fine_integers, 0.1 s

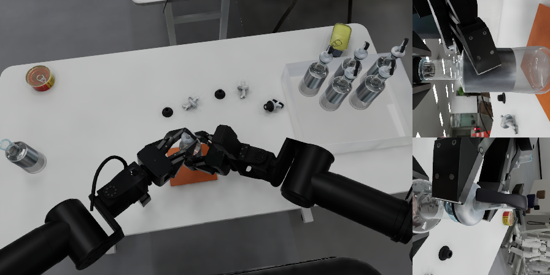R 449 41 85, 47 78 -42, 86 -52 0, 58. L 443 43 165, 59 -79 -19, 80 60 0, 33. Camera 161 39 879, 37 -6 -93, -15 -99 0
44945,4072,8467,-19815,-11176,-12653,5804,44265,4258,16525,8082,16190,-6724,3334

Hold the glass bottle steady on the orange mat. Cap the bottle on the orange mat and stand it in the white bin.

44963,4057,8467,-19830,-11169,-12669,1743,44068,4259,15711,8081,16247,-6726,0
